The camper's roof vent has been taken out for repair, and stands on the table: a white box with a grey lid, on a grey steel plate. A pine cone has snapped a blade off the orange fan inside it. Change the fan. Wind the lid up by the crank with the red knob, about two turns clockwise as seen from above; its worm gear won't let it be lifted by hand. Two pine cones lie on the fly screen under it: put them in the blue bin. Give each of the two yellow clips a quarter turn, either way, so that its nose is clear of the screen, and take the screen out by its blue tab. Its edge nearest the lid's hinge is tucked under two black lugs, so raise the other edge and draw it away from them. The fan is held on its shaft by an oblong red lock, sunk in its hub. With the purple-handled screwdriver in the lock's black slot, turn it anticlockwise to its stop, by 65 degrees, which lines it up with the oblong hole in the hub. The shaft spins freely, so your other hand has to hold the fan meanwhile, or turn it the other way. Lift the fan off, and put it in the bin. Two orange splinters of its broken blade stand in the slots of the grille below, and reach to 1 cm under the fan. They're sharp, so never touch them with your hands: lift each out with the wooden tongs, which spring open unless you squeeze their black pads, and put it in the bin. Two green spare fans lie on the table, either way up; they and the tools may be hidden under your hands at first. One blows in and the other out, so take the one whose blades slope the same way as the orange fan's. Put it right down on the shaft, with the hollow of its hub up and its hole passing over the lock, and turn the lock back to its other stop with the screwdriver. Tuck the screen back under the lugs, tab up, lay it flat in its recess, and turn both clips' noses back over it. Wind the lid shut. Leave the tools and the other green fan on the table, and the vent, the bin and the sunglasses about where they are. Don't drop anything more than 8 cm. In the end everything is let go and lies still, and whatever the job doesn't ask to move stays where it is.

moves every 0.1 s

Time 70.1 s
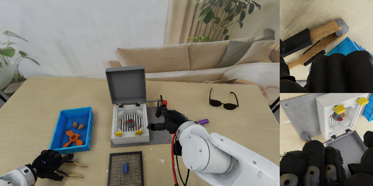C547 R509627329420555524456473414050e599601242 L404675305525597495519500598064e374576213

L499511501500499500475
L500504500500499500475
L500500500500500500492
hold
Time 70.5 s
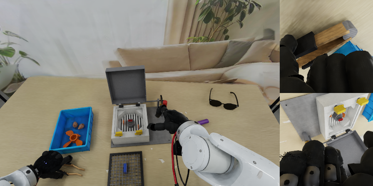C547 R509627329420555524456473414050e599601242 L404677305525597495518500598041e375578213

hold
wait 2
L500488500
L500475500
L500469501
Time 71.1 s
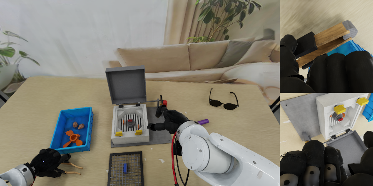C547 R509627329420555524456473414050e599601242 L403671306525597495518500598041e373574213

L501469500
L501482499
L501494499
hold
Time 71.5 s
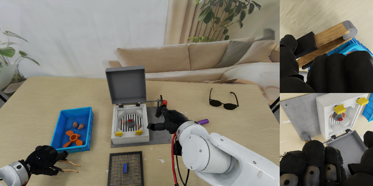C547 R509627329420555524456473414050e599601242 L404664306525597495519500598041e371568213

hold
hold
L504474503503502502500
L507447507505505504500
L512440510507507505500
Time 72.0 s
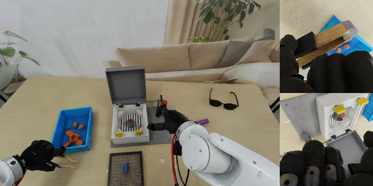C547 R509627329420555524456473414050e599601242 L405652307521598499523496597041e369561211

L512446510507506506500
L516456514509508507500
L522463519511510509500
L530472525514514512500
